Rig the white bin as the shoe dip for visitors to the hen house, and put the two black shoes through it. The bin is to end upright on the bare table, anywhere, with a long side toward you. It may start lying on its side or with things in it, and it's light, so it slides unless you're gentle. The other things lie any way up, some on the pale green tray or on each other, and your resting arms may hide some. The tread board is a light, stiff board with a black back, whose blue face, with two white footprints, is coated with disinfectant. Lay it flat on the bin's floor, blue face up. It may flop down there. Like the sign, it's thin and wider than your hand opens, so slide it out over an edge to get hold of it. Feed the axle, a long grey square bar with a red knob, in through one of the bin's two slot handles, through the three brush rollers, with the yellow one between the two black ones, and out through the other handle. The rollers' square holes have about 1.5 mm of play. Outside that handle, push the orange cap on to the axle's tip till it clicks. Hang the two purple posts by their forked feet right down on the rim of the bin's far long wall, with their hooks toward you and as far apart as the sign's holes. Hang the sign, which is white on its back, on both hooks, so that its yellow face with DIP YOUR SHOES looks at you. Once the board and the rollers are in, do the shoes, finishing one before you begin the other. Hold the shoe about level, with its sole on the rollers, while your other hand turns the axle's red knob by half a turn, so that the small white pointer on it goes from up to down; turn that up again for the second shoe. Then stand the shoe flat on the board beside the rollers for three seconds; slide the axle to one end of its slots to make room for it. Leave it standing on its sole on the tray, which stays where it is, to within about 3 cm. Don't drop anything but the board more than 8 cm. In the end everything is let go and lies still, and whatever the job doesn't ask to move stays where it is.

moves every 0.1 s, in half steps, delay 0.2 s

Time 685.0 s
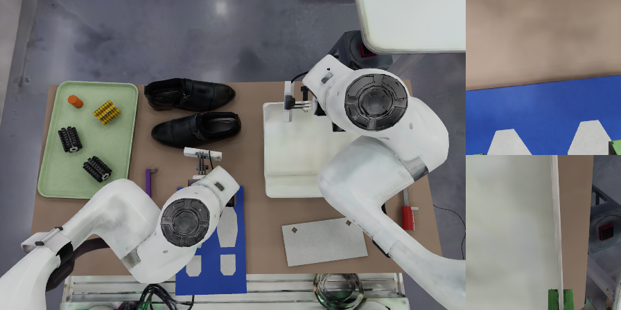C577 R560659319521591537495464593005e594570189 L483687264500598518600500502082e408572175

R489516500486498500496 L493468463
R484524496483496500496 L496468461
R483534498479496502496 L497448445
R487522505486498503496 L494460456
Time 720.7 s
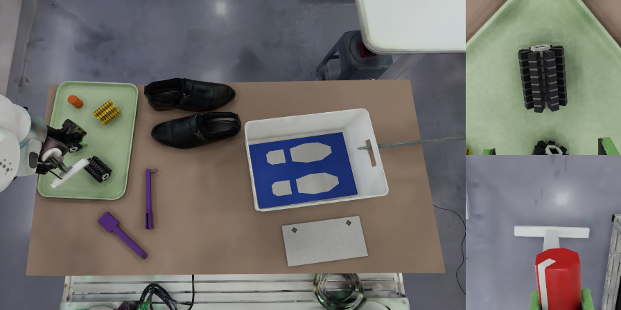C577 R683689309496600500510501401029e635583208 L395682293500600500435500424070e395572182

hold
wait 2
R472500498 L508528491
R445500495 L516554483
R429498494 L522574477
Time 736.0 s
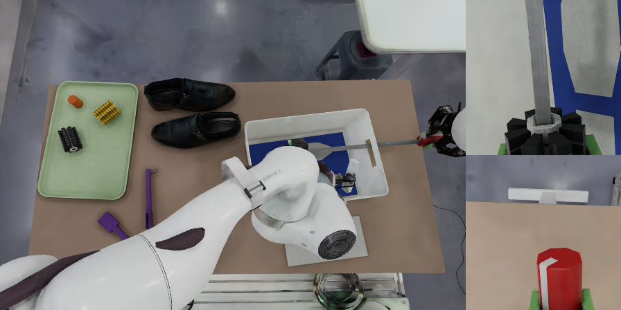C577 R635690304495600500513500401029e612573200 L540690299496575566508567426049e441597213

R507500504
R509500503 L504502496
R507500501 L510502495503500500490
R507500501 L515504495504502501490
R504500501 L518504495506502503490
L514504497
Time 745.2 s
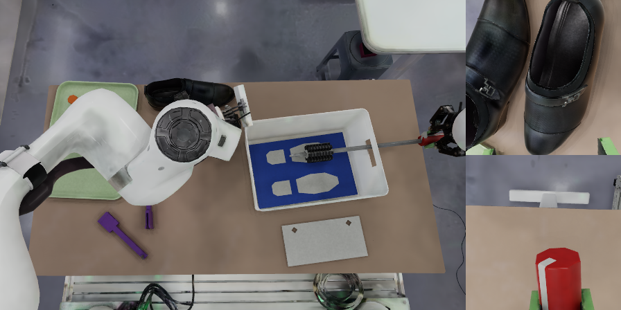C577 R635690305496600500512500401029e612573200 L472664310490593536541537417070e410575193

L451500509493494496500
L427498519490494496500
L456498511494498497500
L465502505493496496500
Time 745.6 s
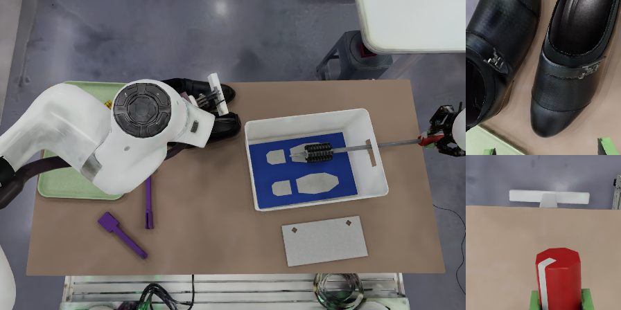C577 R635690305496600500512500401029e612573200 L462664312491594531545532417070e408575192

L452502510493494496500
L426500518490494496500
L455498513494498497500
L465504508493496496500
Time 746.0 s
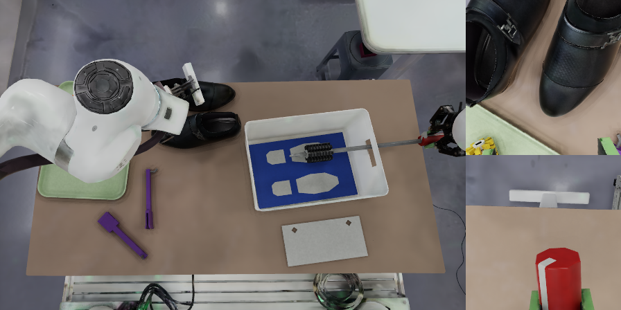C577 R635690305496600500512500401029e612573200 L448664315492596526550526417070e406574192

L454508511493494496500
L428512520490494496500
L458506515493496496500
L468510511493496496500
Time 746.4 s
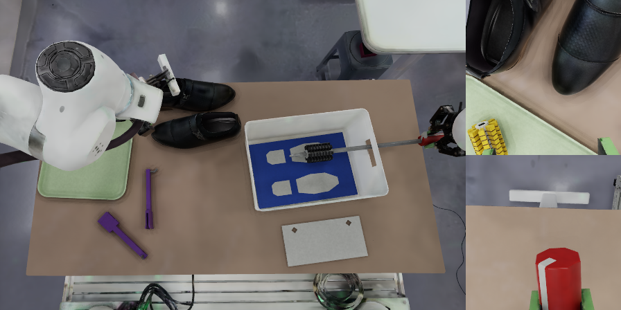C577 R635690305496600500512500401029e612573200 L437666318493598520554521419070e404575194

L455516513493496496500
L430524519491494495500
L458516515493496496500
L469516512493496496500
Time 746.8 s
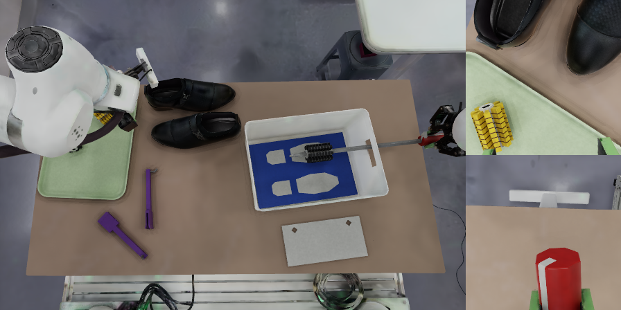C577 R635690305496600500512500401029e612573200 L426669320495599515558515420070e403575197

L459520514493496496500
L434530520491494495500
L458520515493496496500
L469516512494496497500
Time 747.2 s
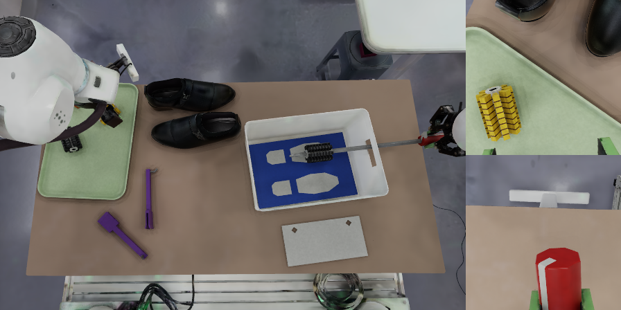C577 R635690305496600500512500401029e612573200 L415674322496599509562510422070e401577201

L462518511493496496500
L448526514493496496500
L459522517494496495500
L488508510
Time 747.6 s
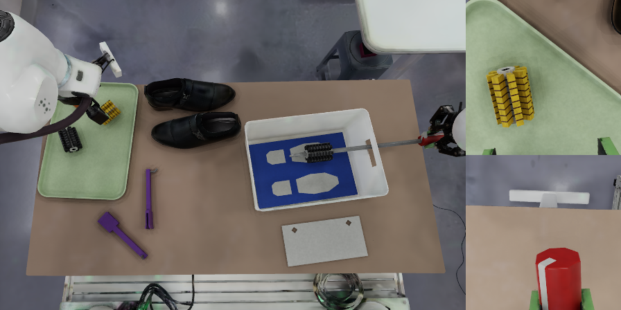C577 R635690305496600500512500401029e612573200 L406678324498600504565505424070e400579205

L487504507497500497500
L483508506496500499500
L482510508
L487508507499498499500
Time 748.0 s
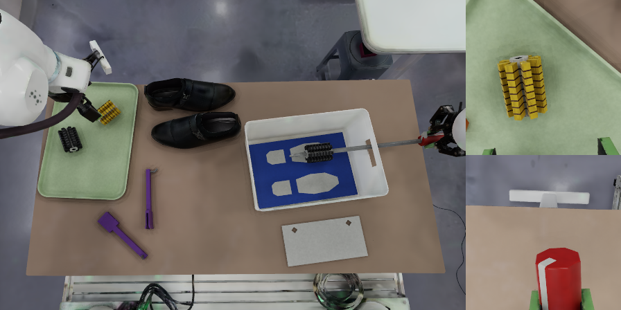C577 R635690305496600500512500401029e612573200 L402680325499600502567502425070e399580209

L492504506
L490504507497500497500
L490508507
L490506507497500497500
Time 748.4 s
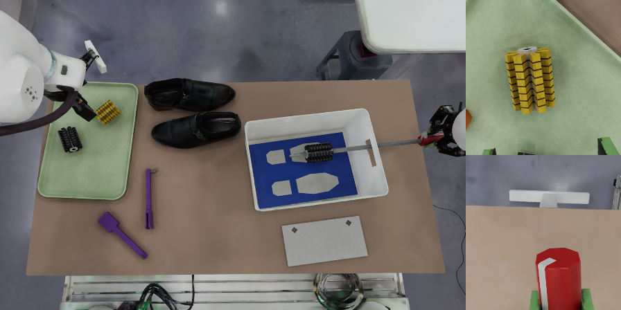C577 R635690305496600500512500401029e612573200 L399682326499600501567501426070e399581211

L496504504
hold
L503500503
L503500503
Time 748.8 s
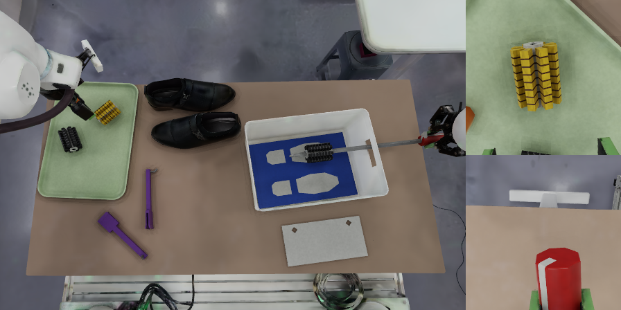C577 R635690305496600500512500401029e612573200 L397683327500600499568500427070e398582212

L503500503
hold
hold
hold
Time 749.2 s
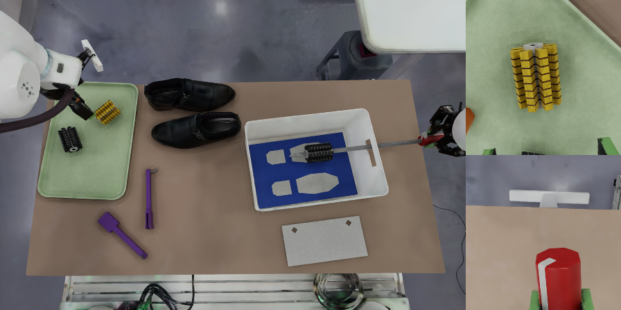C577 R635690305496600500512500401029e612573200 L398683327500600499568499426070e398582212

hold
L509526511
L518552519500498500500
L522572526
L521568525503498500500
L513546518
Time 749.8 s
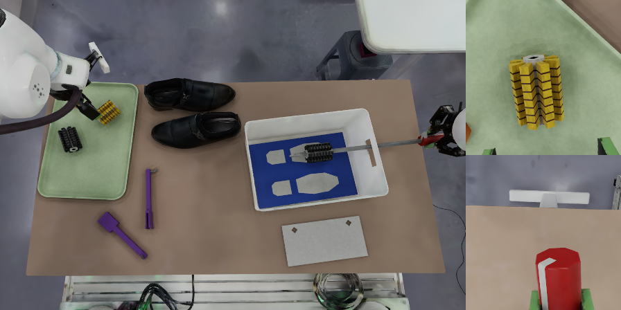C577 R635690305496600500512500401029e612573200 L401692330500600499568499427070e399585217

L507540510
L504536504
L504534504
L503522503
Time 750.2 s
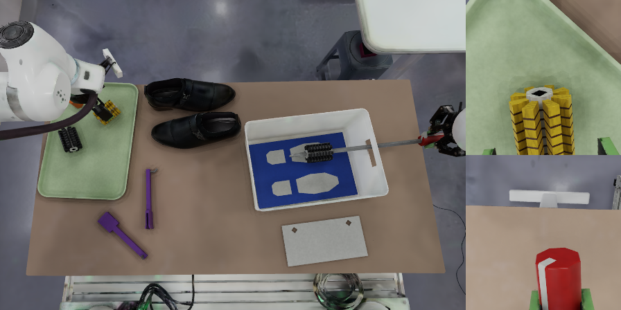C577 R635690305496600500512500401029e612573200 L402700332501600500568499427070e400588222

L501516501
L500514500
L500518500
L500518503
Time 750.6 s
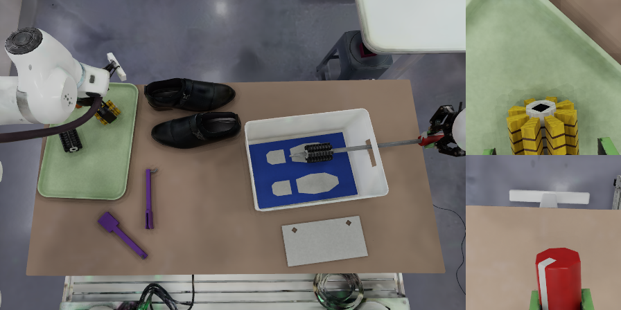C577 R635690305496600500512500401029e612573200 L403705333501600500568499427070e400590224

L500514500
L500514500
L500514500
L500510500
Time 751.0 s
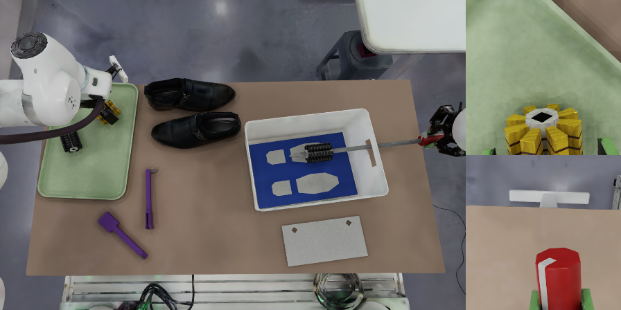C577 R635690305496600500512500401029e612573200 L403708333500600500568499427070e400591225

L500504500
hold
hold
L500500500501500501460
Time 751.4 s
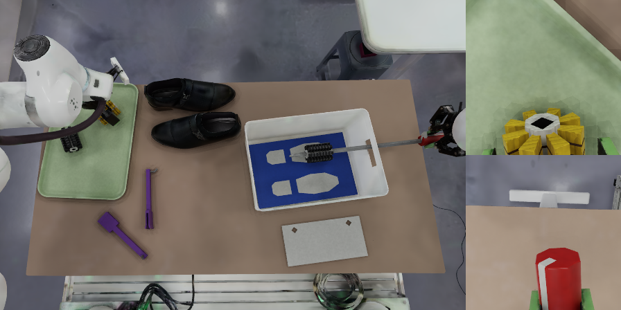C577 R635690305496600500512500401029e612573200 L403710333500600500568499427070e400591226

L500500500501500501460
L500500500500500500460
L499500499500498500460
L499500499500500500460
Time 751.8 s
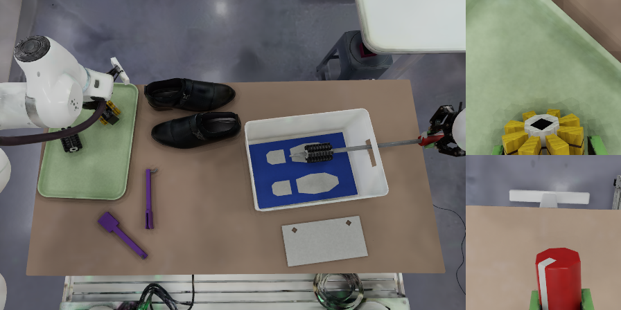C577 R635690305496600500512500401029e612573200 L403710333500600500568500427053e400591225

L500500500500500500460
L500500500500500500460
hold
hold
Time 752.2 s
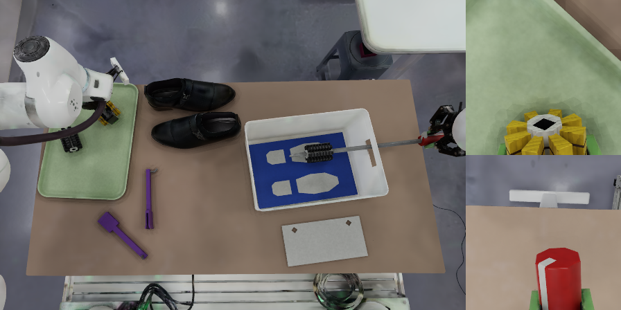C577 R635690305496600500512501401029e612573200 L403710333500600500569500427049e400590224

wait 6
L503470500
L503438500
L531412488499506501490
L556414479499510501490
L581428472500514500490
L581434469500514500490
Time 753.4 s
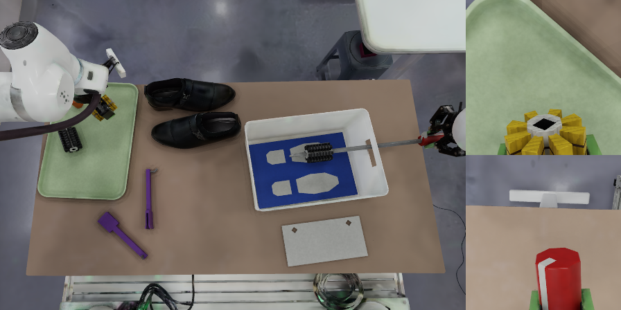C577 R635690305496600500512501401029e612573200 L409694331500600500566500425049e401586219

L578434469499514501490
L583432471499514501490
L573446475500512500490
L557462480500510500490
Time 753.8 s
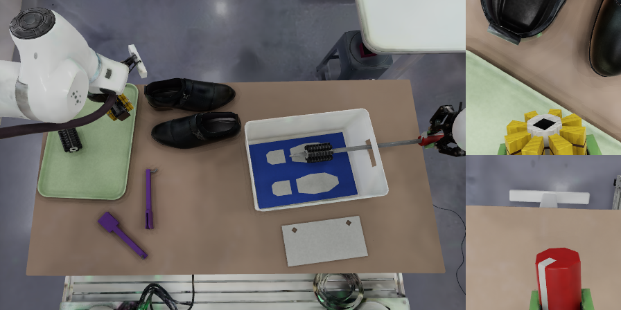C577 R635690305496600500512501401029e612573200 L427680325500600501557500418049e404582212

L550470482499510501490
L536480488499506501490
L541482486500506500490
L546486483500508500490
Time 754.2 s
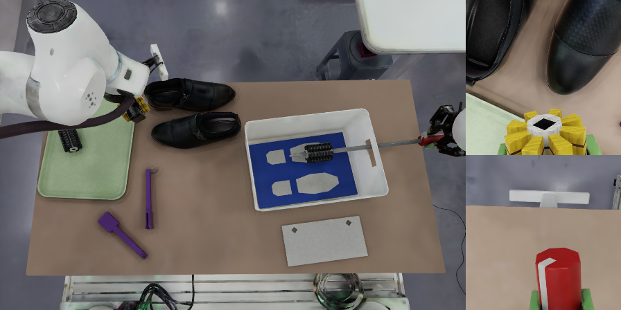C577 R635690305496600500512501401029e612573200 L438674322500600500552500415049e406580208

L567482475500510500490
L546484483
L538492486500506500490
L548498484499508499490
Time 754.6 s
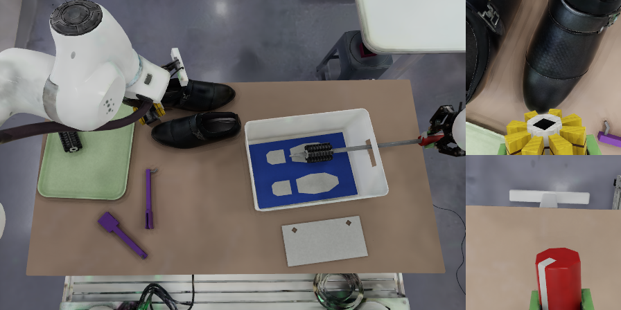C577 R635690305496600500512501401029e612573200 L449670318501600501547500412049e408580207

L573498478500510500490
L549498486
L538500489499506501490
L548500484497508500490
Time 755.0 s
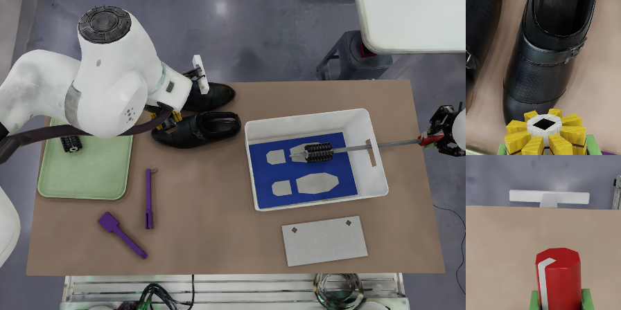C577 R635690305496600500512501401029e612573200 L461669314501600501542501409049e410580206

L573500478500510500490
L549500486
L539500490500506500490
L551500487500508500490
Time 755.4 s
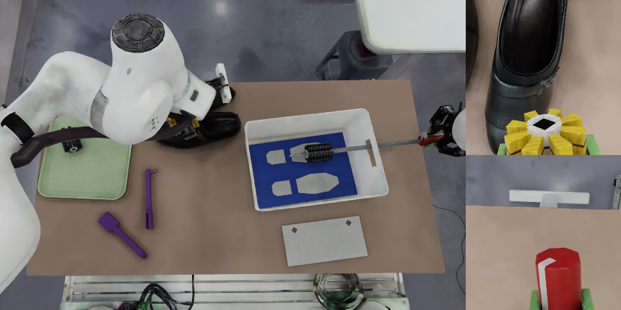C577 R635690305496600500512501401029e612573200 L471669310501600500537500407049e413581207

L574502477500510500490
L548500484
L537500490499504501490
L548498487497508500490
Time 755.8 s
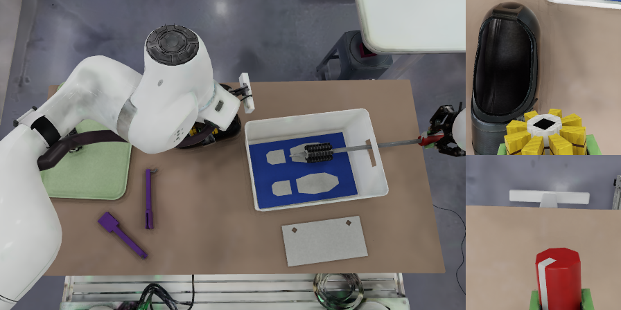C577 R635690305496600500512501401029e612573200 L484669306501600501532501405049e416582208

L576500478500510500490
L548500487
L539500490500506500490
L549500486499510501490
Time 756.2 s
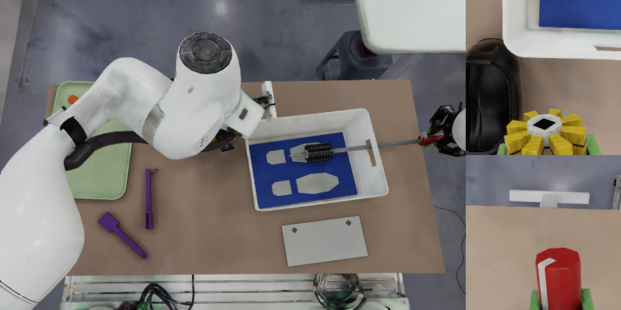C577 R635690305496600500512501401029e612573200 L495669303501600501527500404049e420584210

L574500477499510501490
L548500487
L541498492500506500490
L548500487500508500490
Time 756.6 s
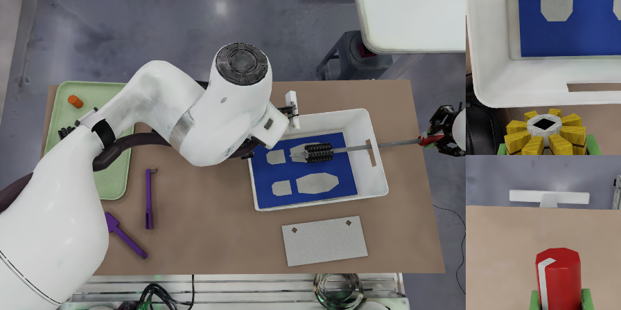C577 R635690305496600500512501401029e612573200 L505670299501600500522500402049e423586211

L574502477500510500490
L546502486
L537510493500506500490
L544520489500508500490
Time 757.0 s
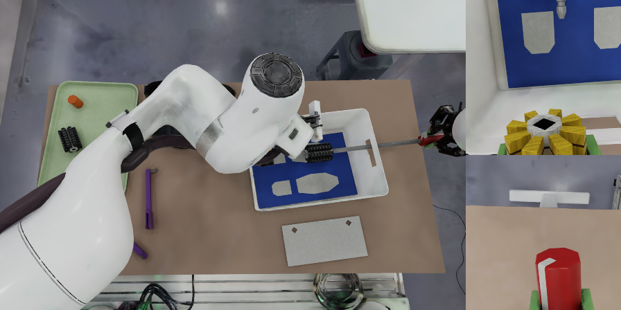C577 R635690305496600500512501401029e612573200 L517670295501600500516500401049e429590214

L550522484500506500490
L535536492
L516542501500502500490
L511534500
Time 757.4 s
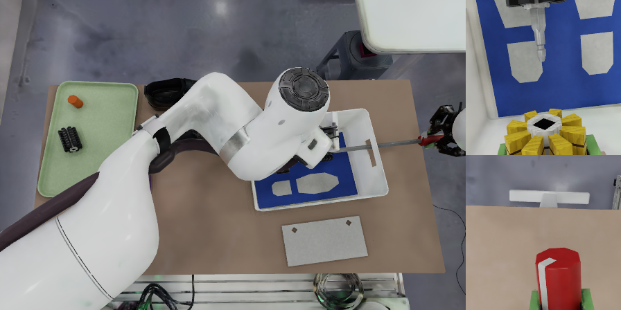C577 R635690305496600500512501401029e612573200 L525674293501600500512500401049e433593216

L508536500
L500530503
L497538503
L501528501
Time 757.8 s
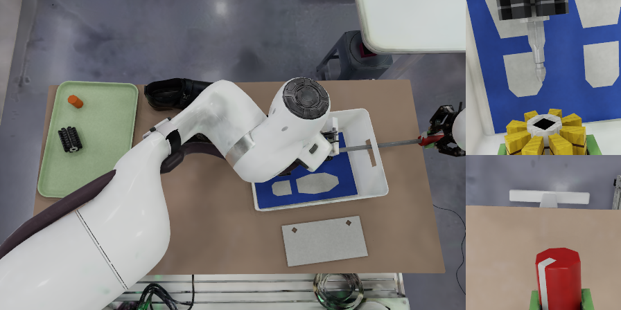C577 R635690305496600500512501401029e612573200 L526682293500600500511500401049e434595217

L500518503
L499514501
L499520501
L500520503
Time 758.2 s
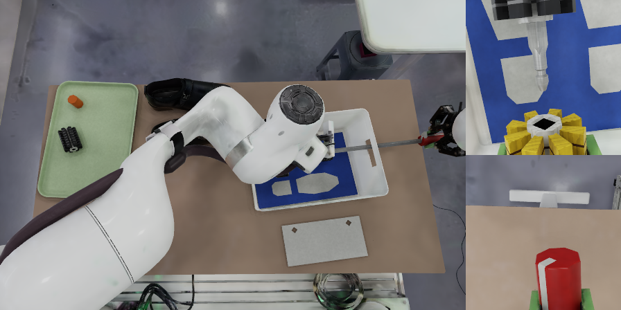C577 R635690305496600500512501401029e612573200 L526687293501600500511500401049e435596218

L500516503
L499514501
L500514500
L499510501
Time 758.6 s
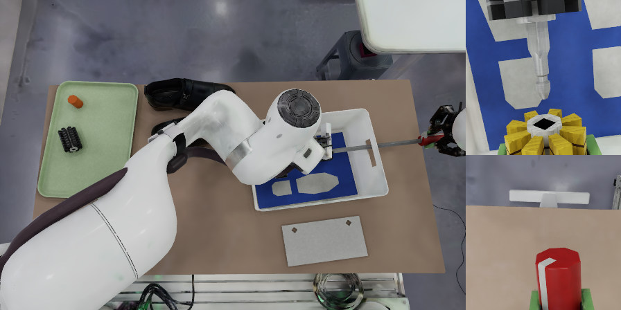C577 R635690305496600500512501401029e612573200 L526691293501600500511500401049e435597218

L500506503
hold
hold
hold
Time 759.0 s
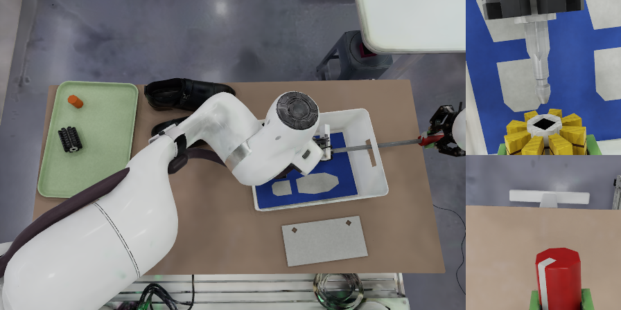C577 R635690305496600500512501401029e612573200 L526692293501600500511500401049e435597219

L510500501
L518498501
L518498501
L513498501
L510498501
L511498500
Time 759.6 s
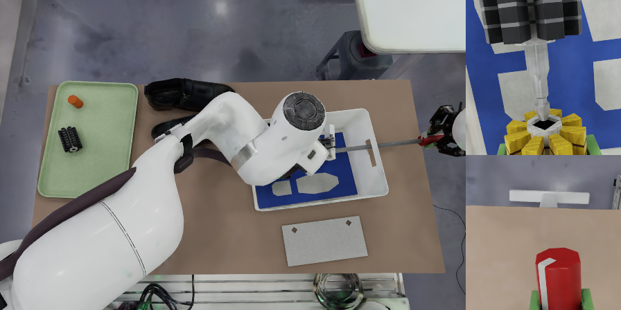C577 R635690305496600500512501401029e612573200 L529692293501600500511500401049e437599219

L511500500
L511500502
L510500501
L509500503
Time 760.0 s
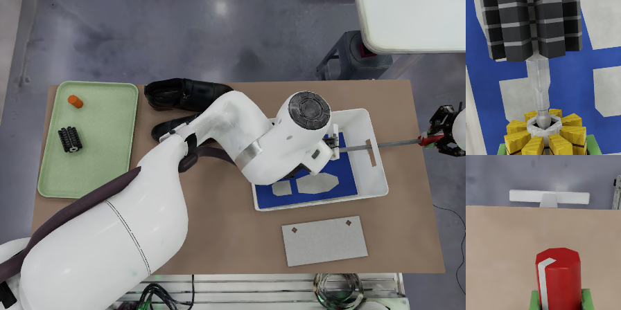C577 R635690305496600500512501401029e612573200 L531691293501600500511500401049e438600220

L504502501
hold
hold
hold
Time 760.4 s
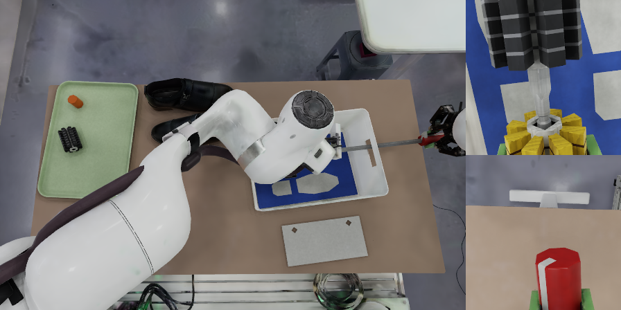C577 R635689305496600500512500401029e612573200 L532691293501600500511500401049e439601220

L510502501
L517502502
L523502502
L520502502
L520502502
L520502502
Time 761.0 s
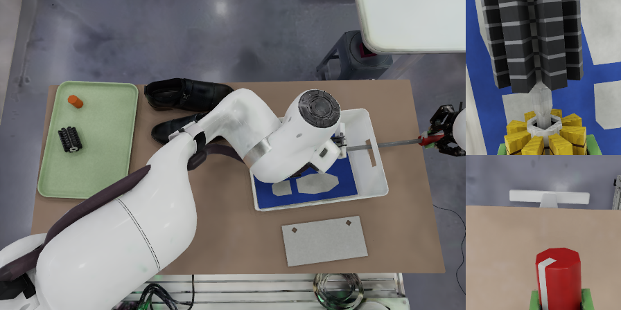C577 R636689305496600500512501401029e612573200 L535691293501600500511500401049e441603221

R483500498 L523502502
R467500497 L526502502
R456500494 L533502503
R459502494 L534500505
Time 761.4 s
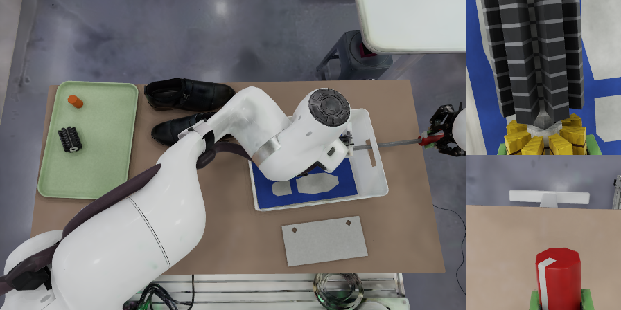C577 R635689305496600500512501401029e611573199 L539691294501600500511500401049e444607222

R473502497 L530500503
R480502498 L521500504
R474502498 L510500501
R474502498
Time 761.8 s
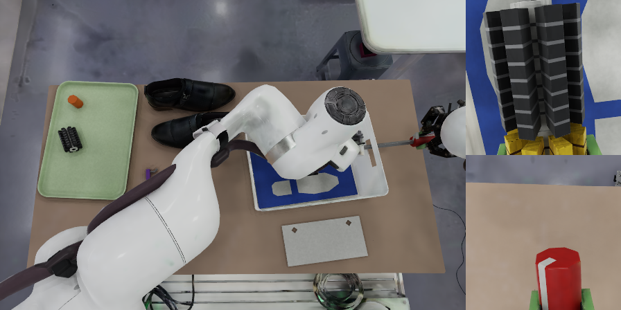C577 R629689304496600500512501401029e608572198 L546691295501600500511500401049e449613223

R476502496
R477500498
R477500498
R480502498
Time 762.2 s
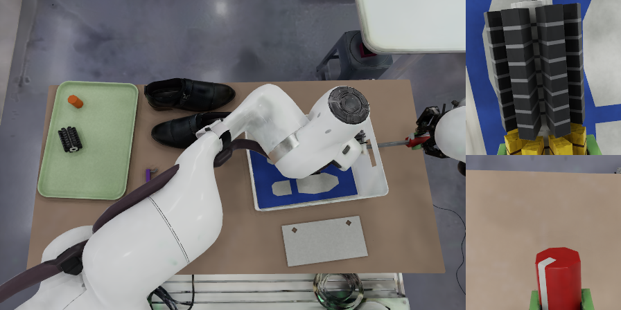C577 R626689304496600500512500401029e607572198 L546691295501600500512500401049e449615223

R487502499
R490502499
R490502499
R490502499
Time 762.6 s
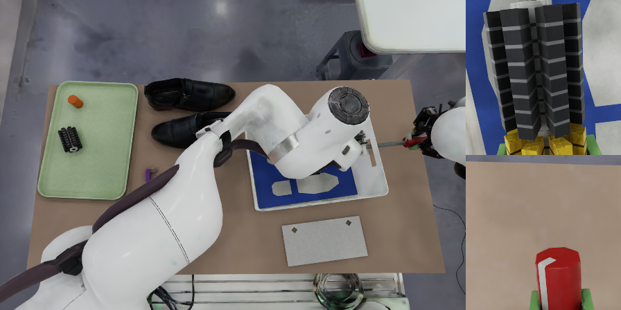C577 R624689303496600500512500401029e607572197 L546691295501600500511500401049e449615223

R490502499
R490502499
R490502499
R490502499
R490502499
R490502499
R490502499
R490502499
R490502499
R490502499 L501500499500498500521
R490502499 L501500499500498500521
R490502499 L500500500500498500521
L500498503500500500514
R504496501 L497498506500500500505
